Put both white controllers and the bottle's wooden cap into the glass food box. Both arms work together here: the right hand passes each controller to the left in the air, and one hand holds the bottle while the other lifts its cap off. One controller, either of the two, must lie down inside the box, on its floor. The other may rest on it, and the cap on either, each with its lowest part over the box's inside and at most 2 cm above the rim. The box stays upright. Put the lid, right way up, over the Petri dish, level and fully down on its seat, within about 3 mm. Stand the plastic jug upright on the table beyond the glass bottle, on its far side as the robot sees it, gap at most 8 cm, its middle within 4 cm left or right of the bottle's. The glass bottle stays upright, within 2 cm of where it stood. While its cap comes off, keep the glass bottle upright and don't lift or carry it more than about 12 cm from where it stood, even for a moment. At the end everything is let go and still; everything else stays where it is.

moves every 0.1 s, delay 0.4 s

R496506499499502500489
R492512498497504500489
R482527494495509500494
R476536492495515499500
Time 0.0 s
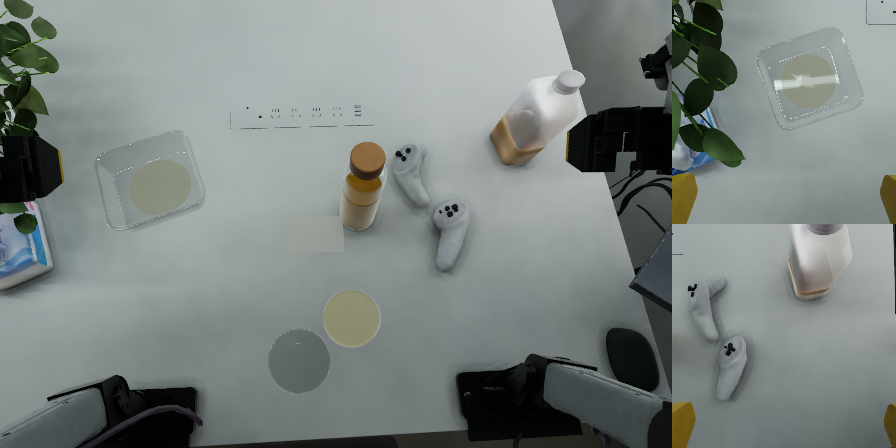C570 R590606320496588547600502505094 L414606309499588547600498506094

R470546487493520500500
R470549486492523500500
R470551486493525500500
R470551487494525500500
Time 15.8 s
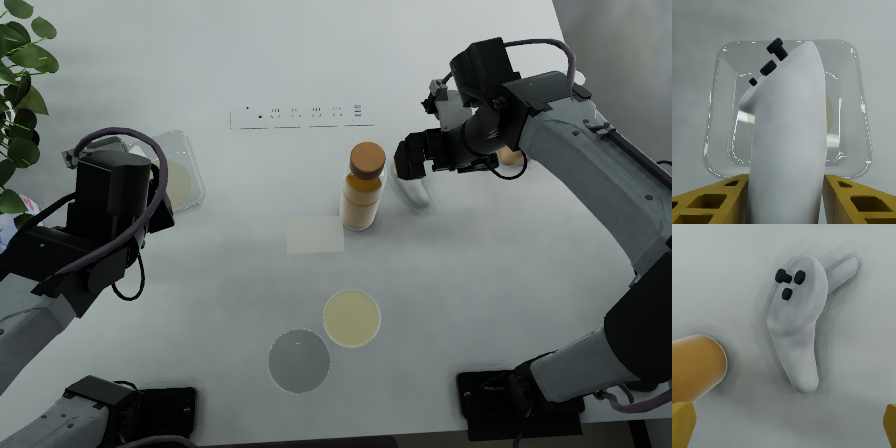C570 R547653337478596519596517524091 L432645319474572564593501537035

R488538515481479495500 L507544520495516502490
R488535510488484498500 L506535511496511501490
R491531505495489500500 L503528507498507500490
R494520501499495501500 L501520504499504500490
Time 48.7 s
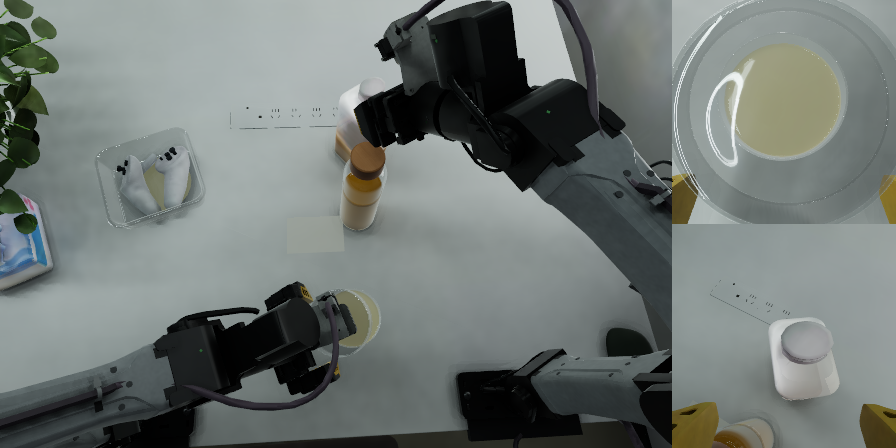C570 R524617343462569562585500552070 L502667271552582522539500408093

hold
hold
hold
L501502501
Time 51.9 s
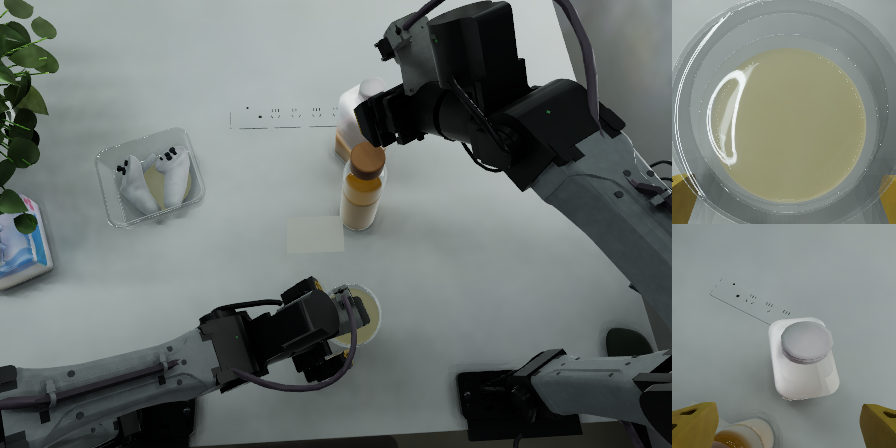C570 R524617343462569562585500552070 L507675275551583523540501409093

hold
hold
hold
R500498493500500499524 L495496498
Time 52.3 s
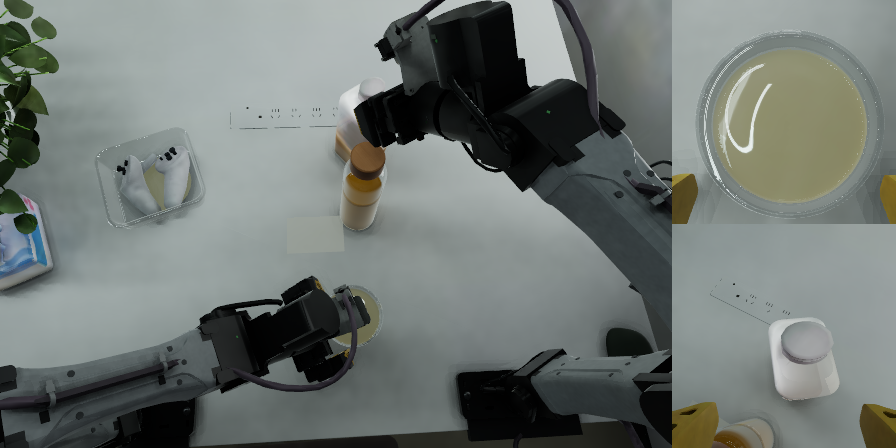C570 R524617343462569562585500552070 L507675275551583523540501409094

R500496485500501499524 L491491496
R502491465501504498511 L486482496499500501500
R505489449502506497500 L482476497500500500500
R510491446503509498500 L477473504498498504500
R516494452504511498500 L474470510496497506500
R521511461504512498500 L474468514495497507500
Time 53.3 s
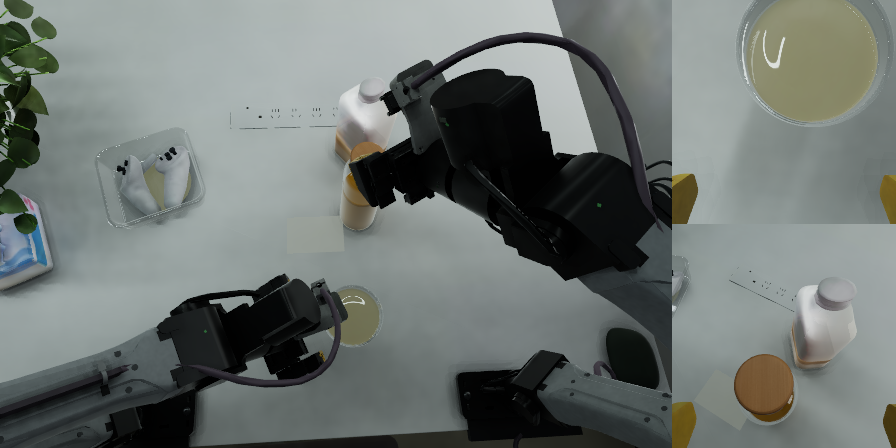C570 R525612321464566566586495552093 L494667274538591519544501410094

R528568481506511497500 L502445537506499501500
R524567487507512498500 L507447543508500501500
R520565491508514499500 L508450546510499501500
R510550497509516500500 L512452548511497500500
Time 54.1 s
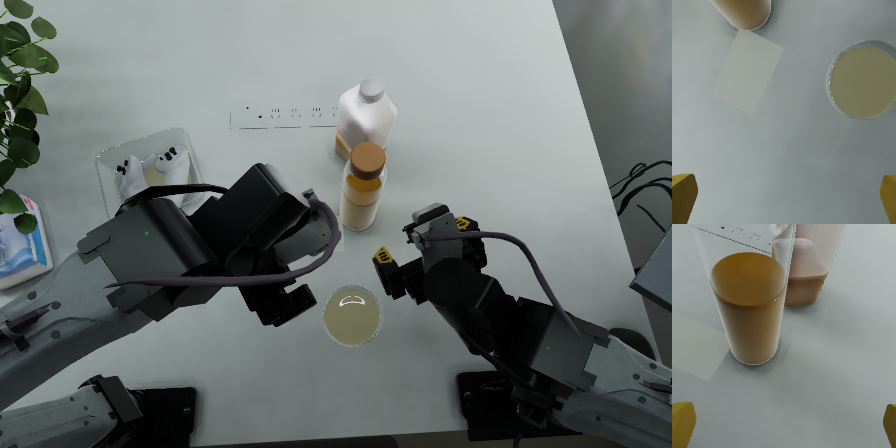C570 R537648304473555579591488539093 L490635293529593523551506414094

R473510510513521508500 L532482537500487488500
R473504508514518511500 L529488530499488488500
R477503506513516511500 L526490526499489489500
R487502503510513508500 L518494518498491492500
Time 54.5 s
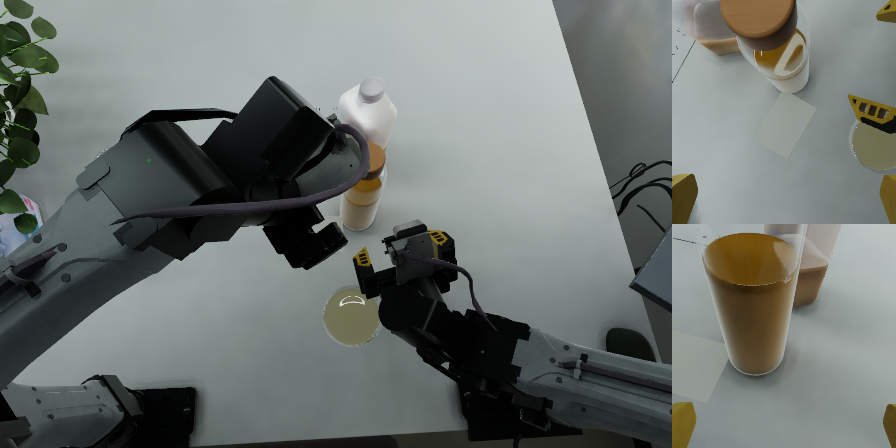C570 R530657305482546587596488526093 L500620308533588534556510418094

R491501502508510506500 L513496513498493493500
R495497502506507505500 L508499508498496495500
R496497502504505504500 L505501505498497497500
R497497502503504503500 L503501504499498498500
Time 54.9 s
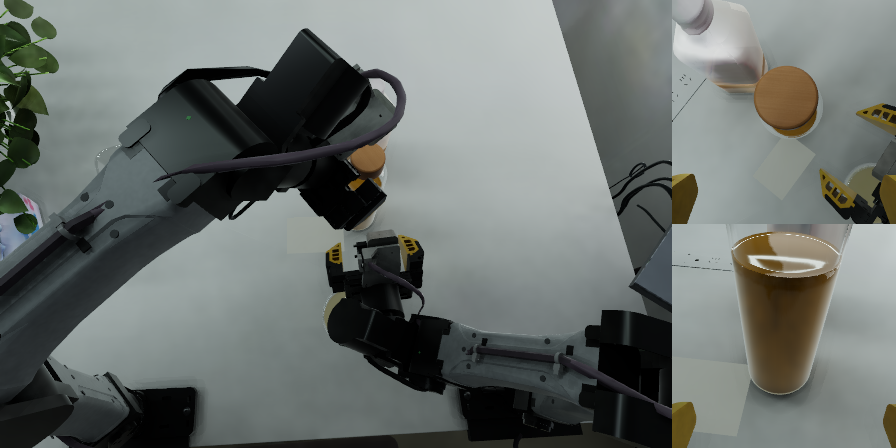C570 R521662307491535593599493512093 L509615318538584539565505424094

R496498502503504502500 L503502504
R496498502503503501500 L502503504
R496498501502503501500 L502503504
R497499501 L502503503
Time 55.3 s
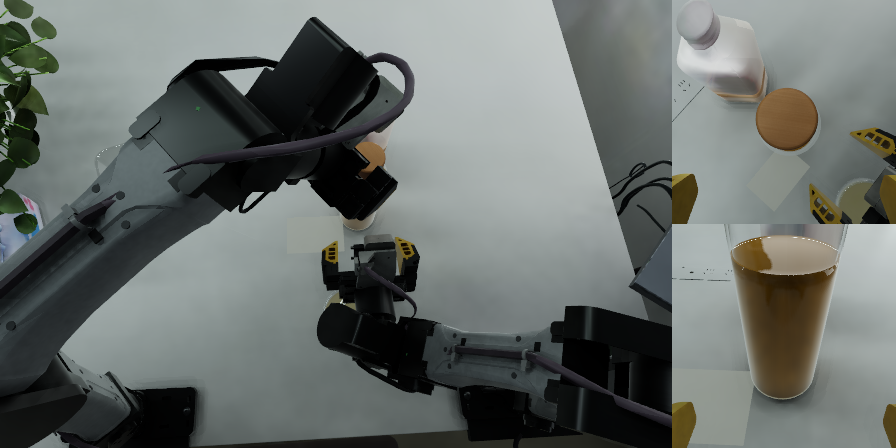C570 R520662307494531595600496507093 L511614319540583540568503427094

L501502503
L500501502
hold
hold
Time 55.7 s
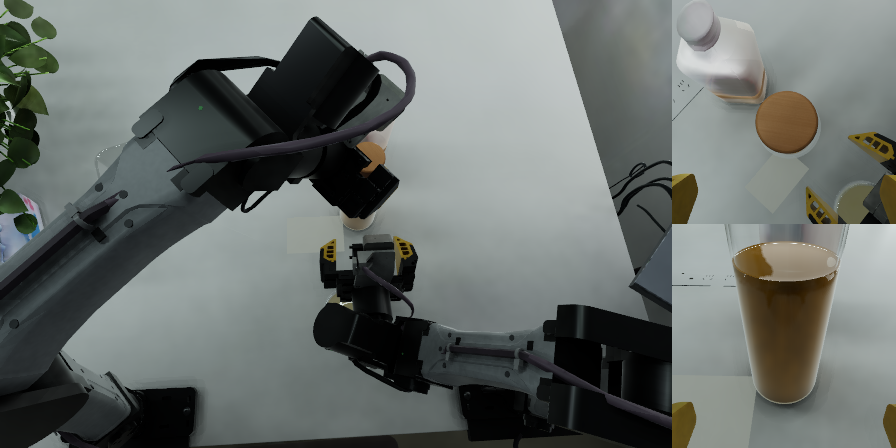C570 R520661307496529595600498505093 L511614320540582540569502428094

hold
hold
R499501506503499500500 L503505503499500501479
R499502513506499500500 L505511505497500502479
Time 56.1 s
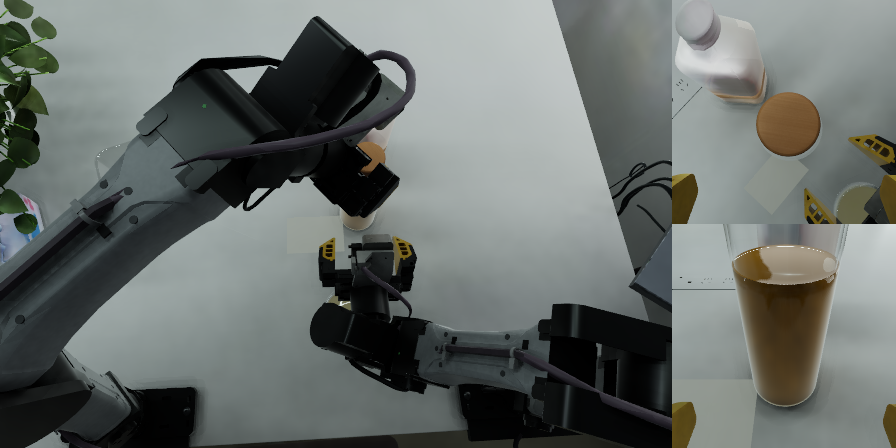C570 R519661308497529596600498504093 L511615320540583540569501428094

R503507527511500495500 L511526511495500505489
R510514538513501488500 L514538514493500507500
R513518536508500481500 L512539513493500507500
R510518529502498477500 L509534509495500505500
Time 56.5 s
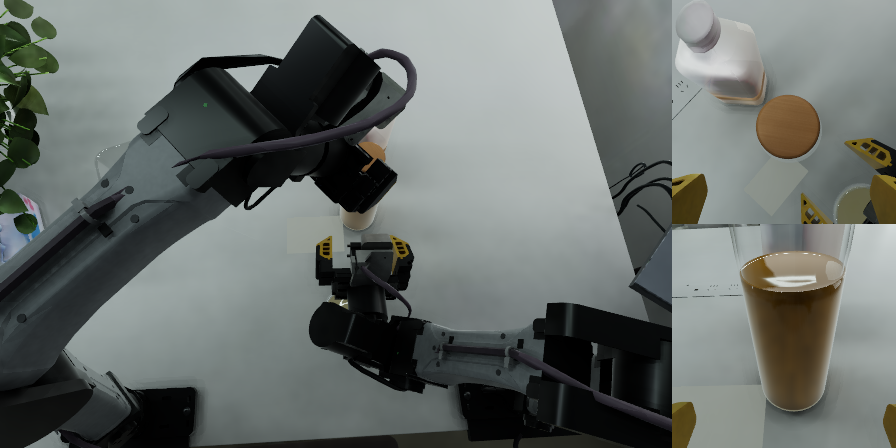C570 R518661308496527596600503504093 L512615321540582540569501428084

R502508520500495484500 L505520505498500502500
R497502517500495491500 L504511504
R496501512500495494500 L501511501
R496500509500496496500 L500514499498500503500
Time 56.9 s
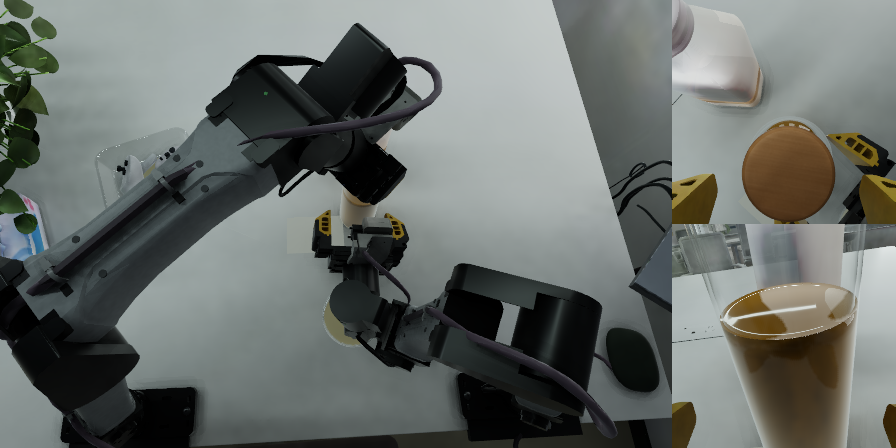C570 R518662320499512599600509500093 L517626326535587534569501428073

R498500505500496497500 L498515498497500503500
R498500504500497498500 L498514498497500503500
R499500503500497498500 L497512497498500503500
R499500503 L497510497498500503500
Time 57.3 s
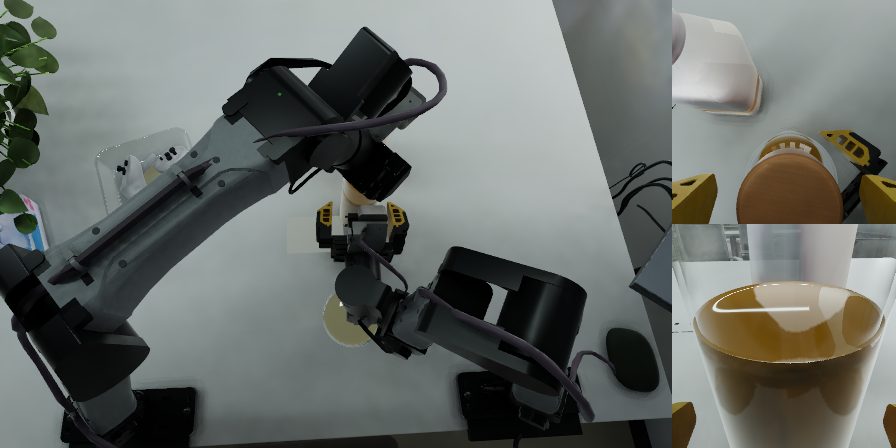C570 R518663324498512599600500502093 L519628328536586536569501428073

R499500503 L497511497498500503500
R500501502 L497510497498500503500
L498509497498500502500
L498506498
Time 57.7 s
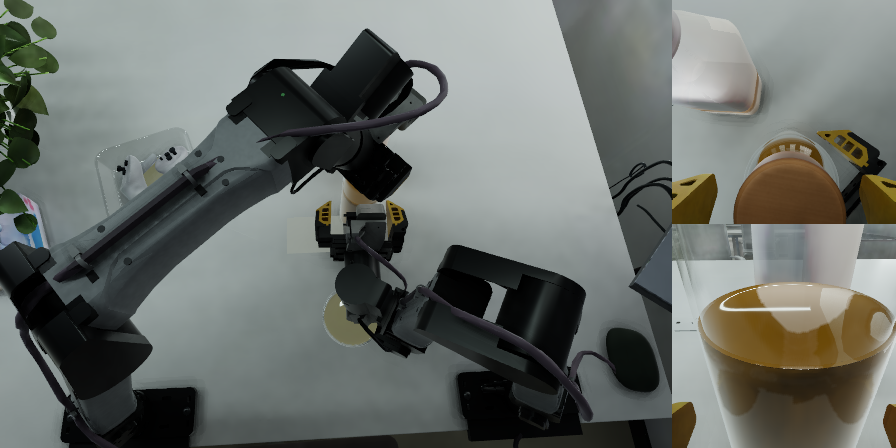C570 R518663325497512599600499503093 L519629328536586535569501428073

L499503499
R502501499
R502501499
R502501499
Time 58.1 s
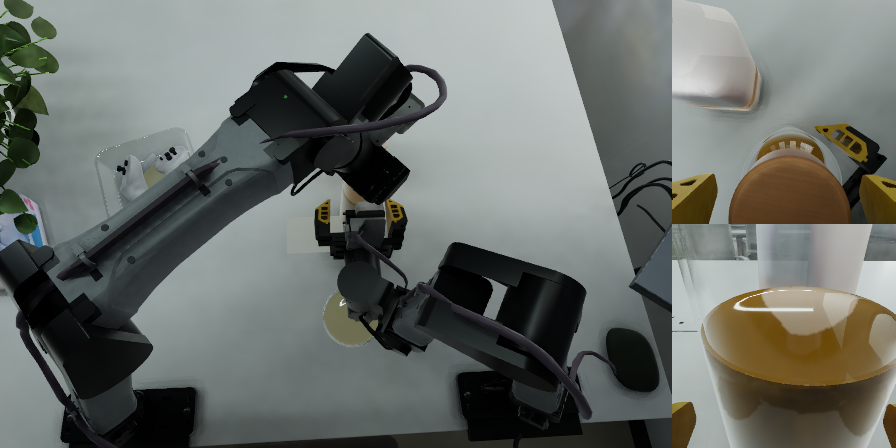C570 R517663326495511599600498505093 L519631328535587534569501428073

R502501499
R502501499
hold
hold
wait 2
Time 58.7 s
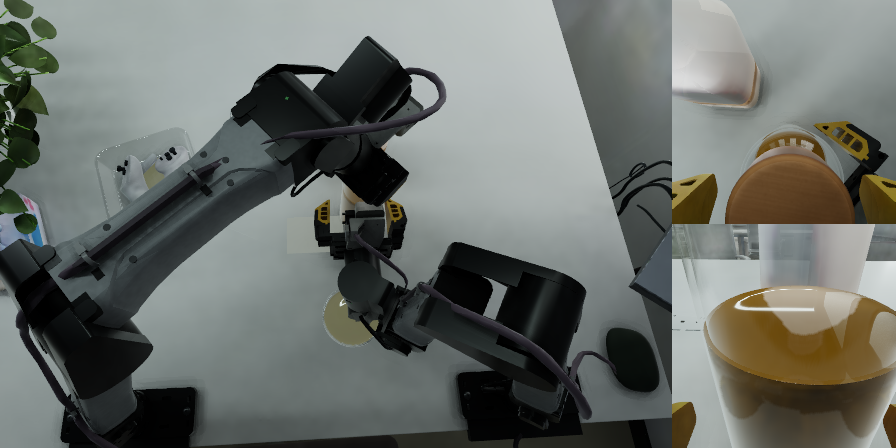C570 R517663326495512599600498505093 L519632327534588533569501428073

R500500500500501500466 L500499500500500500470
R500500500500501500466 L500499500500500500470
R500500500500501500484 L500499500500500500486
R498500500500499501494 L500499500500500500495
R498500500500499501494 L500499500500500500495
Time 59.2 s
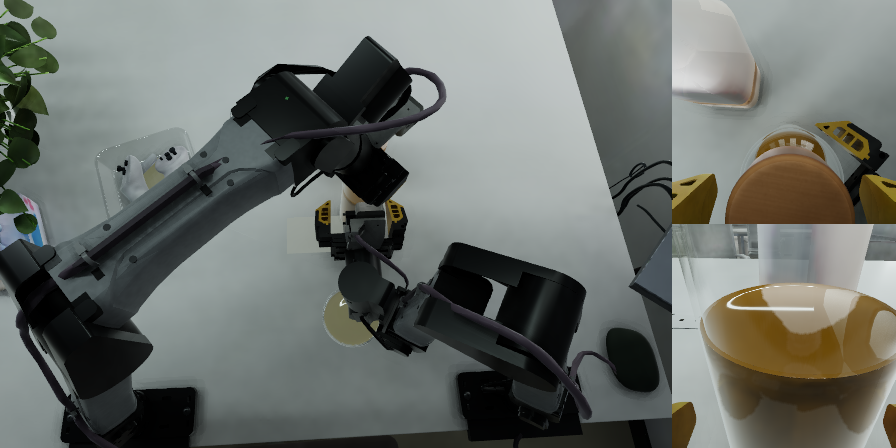C570 R517663325495512599600498505085 L519632327534588533569501428065

R498500500500499501495 L500499500500500500494
R498500500500499501505 L500499500500500500504
hold
hold
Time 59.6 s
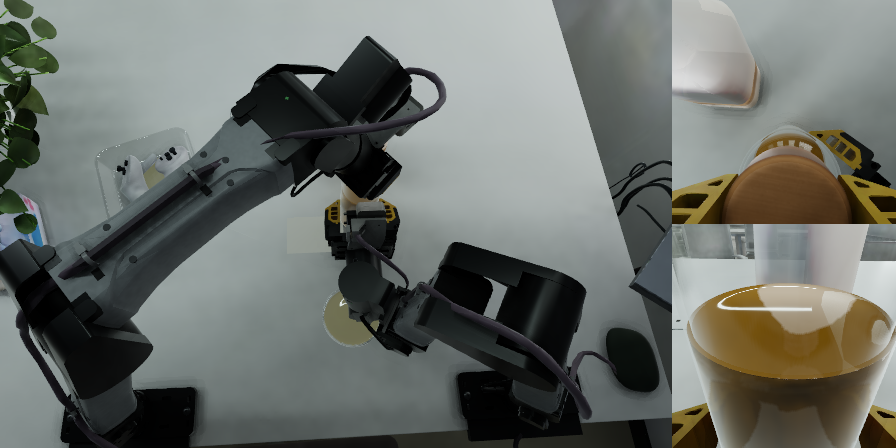C570 R518663326496512599600497504065 L518632327534588533569501428049

hold
L501497500
L501495501
L502485502502500499500
L502475502502500498500
L503469503503500497500
L504468503504500496500
L497472503503499497500
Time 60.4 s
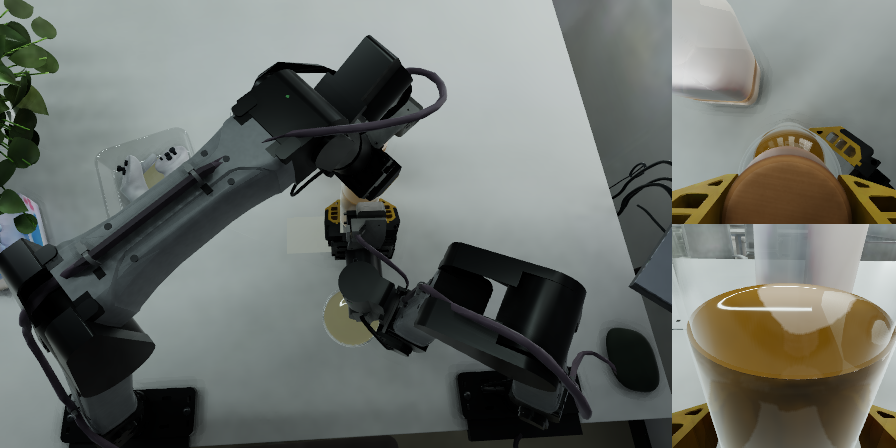C570 R518663326496512599600497504065 L518631327533589532569501428049

L490475503502498498500
L481481504501495498500
L474486506501493498500
L468491502501492498500
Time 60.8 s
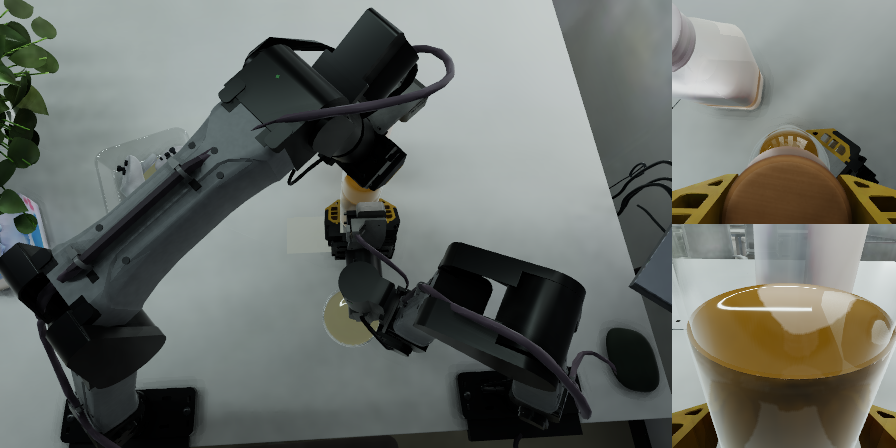C570 R518663326496512599600498504065 L518623327534588534569500428049

L464490497501492498500
L460488496502490497500
L456490497502488498500
L443499498501482499500
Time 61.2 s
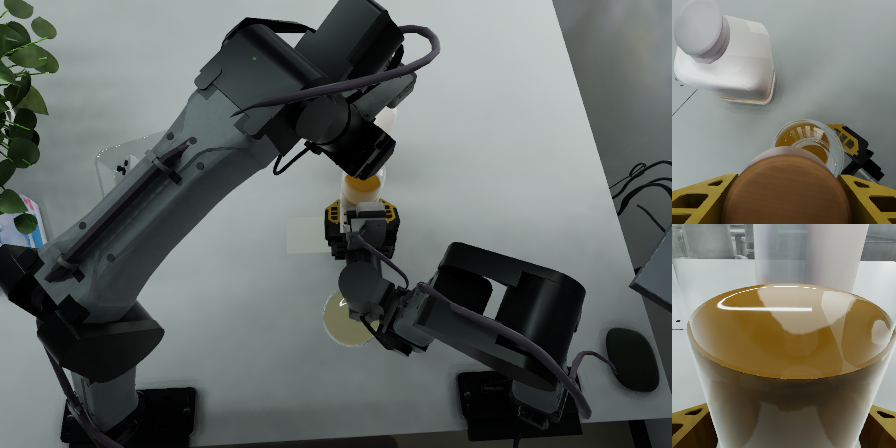C570 R518663326496512599600498504065 L514620329533588535572500431049

L433507499501477500500
L423513498501472502500
L420516497501469503500
L420519497503467503500
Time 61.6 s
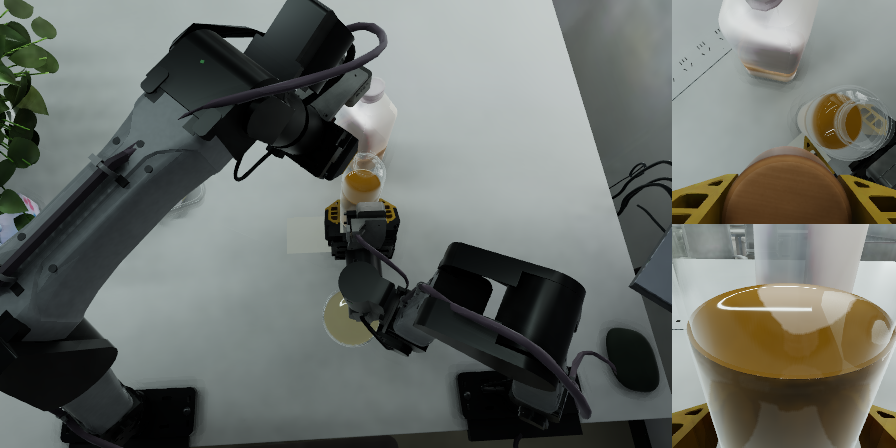C570 R518663326496512599600498504065 L500622328529589536580498440049

L420521498504465503500
L420523498506464502500
L420523498508464502500
L424522497509466502500
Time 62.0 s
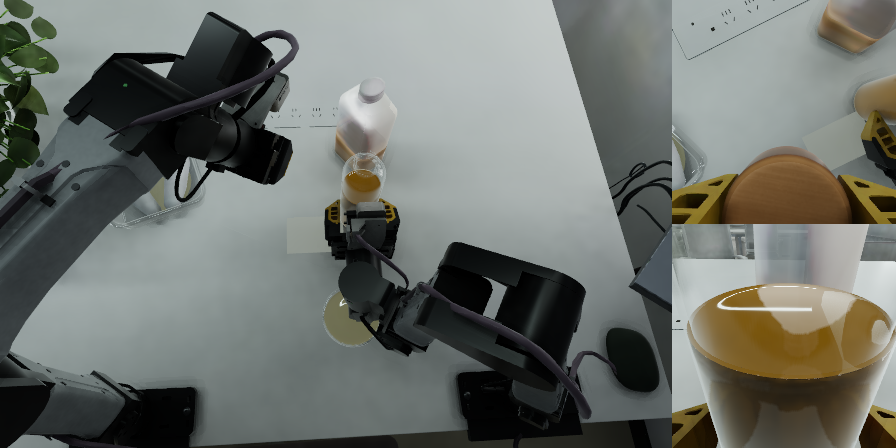C570 R518663326496512599600498504065 L477629328515591539594500465049

L428521496510468502500
L440517495509473502500
L449514492508478502500
L464507492507484502500
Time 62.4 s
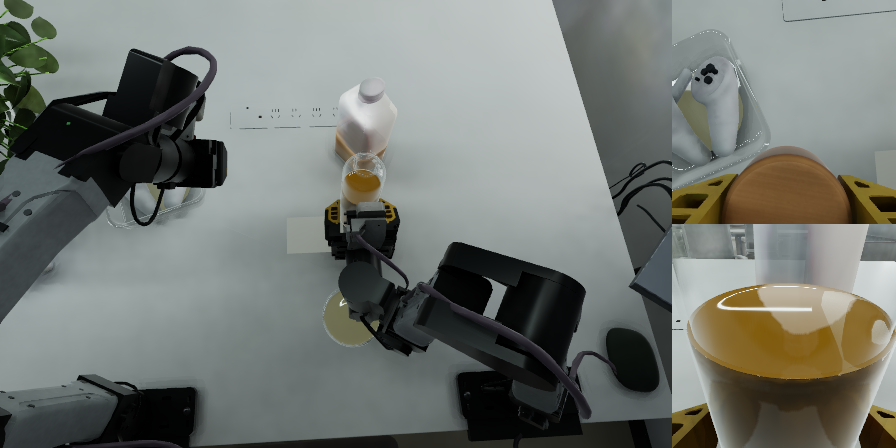C570 R518663326496512599600498504065 L452638329498589545600502502049

L474503492506489502500
L485499494505493502500
L490497495504496502500
L493496495503497502500
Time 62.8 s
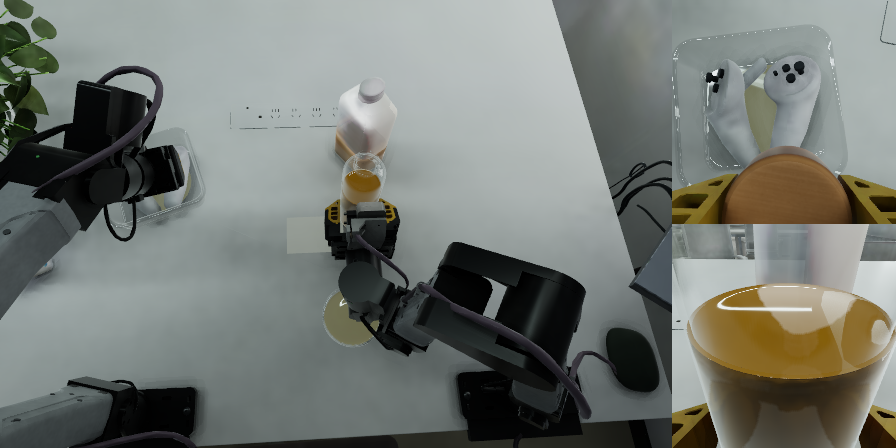C570 R518663326496512599600498504065 L434646329484586549596501529049

L494496496503498501500
L494496496503498501500
L494496496503498501500
L495496497503499501500
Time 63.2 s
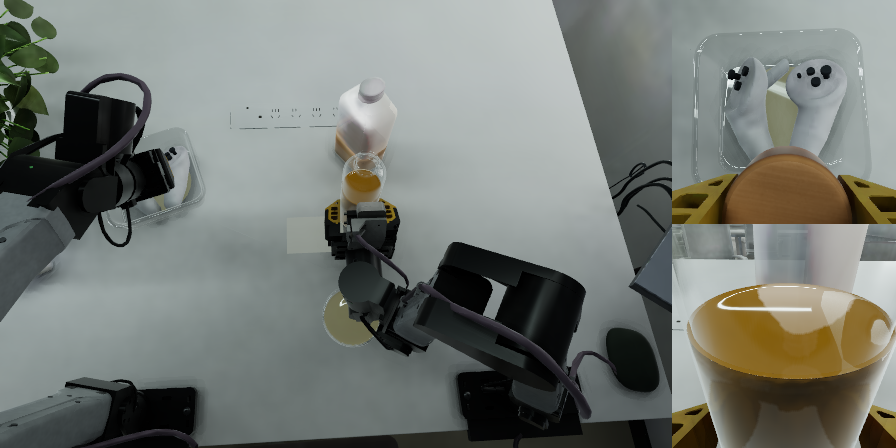C570 R518663326496511599600498504065 L430647328480585549594501535049

L497498498
hold
hold
hold
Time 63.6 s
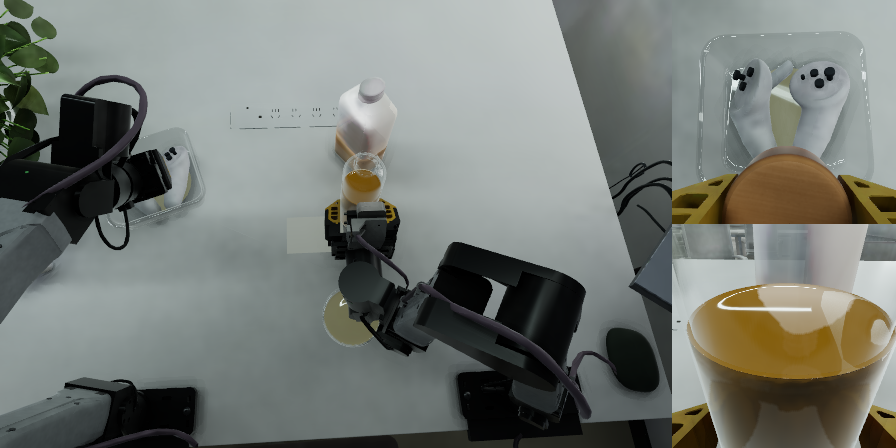C570 R518663326496511599600498504065 L429646327480584550593501536049

hold
hold
R500500500500500500529 L500504502499498500500
R500500500500500500529 L499508504498496500500
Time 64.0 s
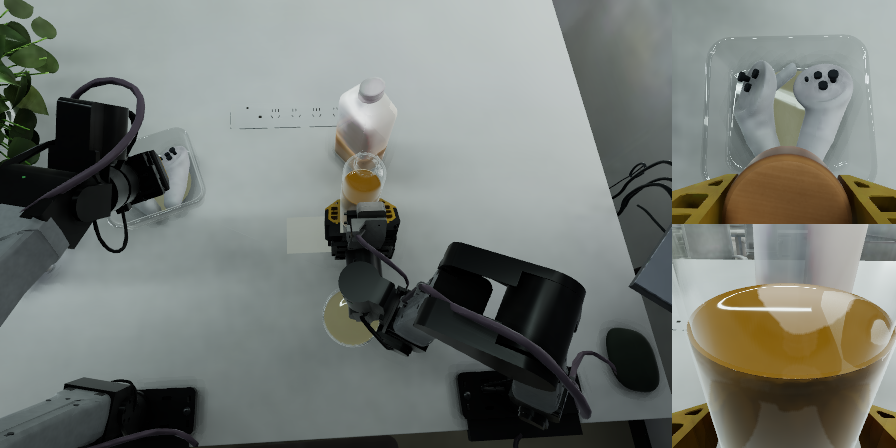C570 R518663326496511599600498504065 L428646327479583552593501537049

R502499499500502498516 L497519510497490499500
R505498499500503497500 L496529515495486498500
R506498493499503497500 L495536517494483497500
R506497488497504497500 L494533520496481497500
R504493483496503499500 L495526520499484497500
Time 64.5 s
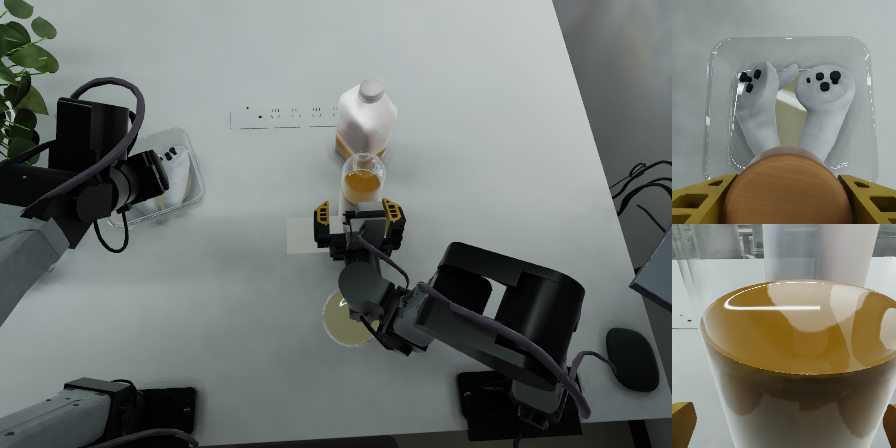C570 R516663325493512599600501507093 L428647327478583551592501539049

R503487480497503503500 L496521518501487498500
R504486479498503505500 L498516513501491498500
R505489479497503505500 L499515510501494499500
R507490478497503504500 L499512507501497499500
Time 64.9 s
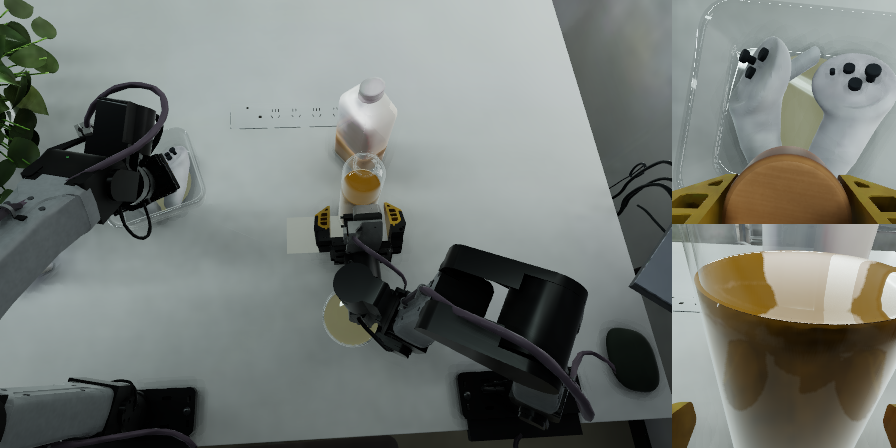C570 R517666324494516599600495507093 L427658329473587541586504550049

R507489477497504505500 L499513504
R508486477498504506500 L499514499497499500500
R509483478499505507500 L499515497496499501500
R509479482501505508500 L499513497496499501500
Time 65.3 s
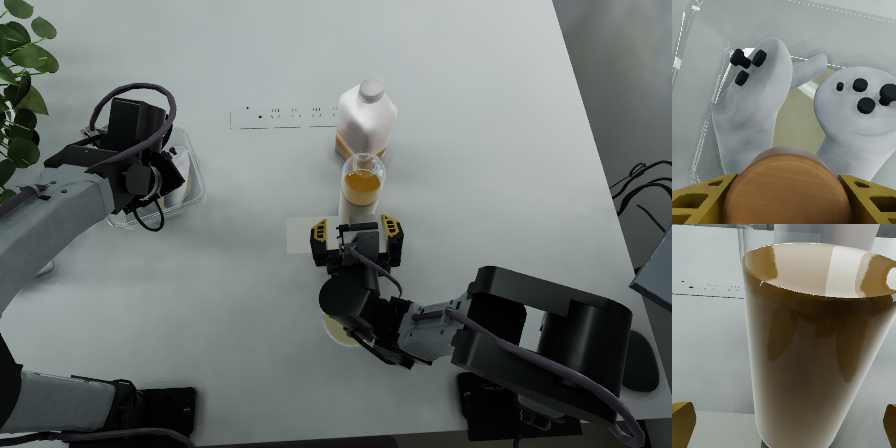C570 R516665317494524597599493508093 L426664334470587539581501559049

R509476485502504509500 L500511498497499501500
R511473487503504508500 L500510498497499500500
R514471487504504507500 L500510498497500500500
R513475490504503506500 L500510498497500500500
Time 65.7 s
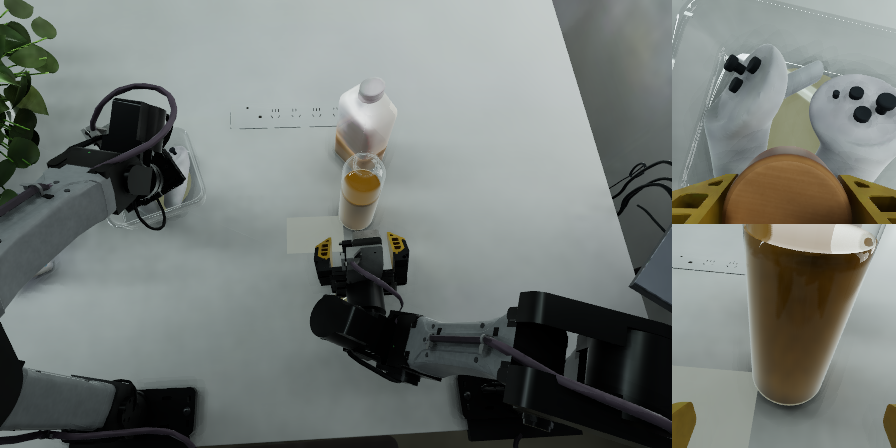C570 R518666309495531595599491508093 L426665335470587540580500560049

R512479493504503505500 L500509498
R511487496504503502500 L500505499
R509492497504502501500 L500502500
R508494498503502500500
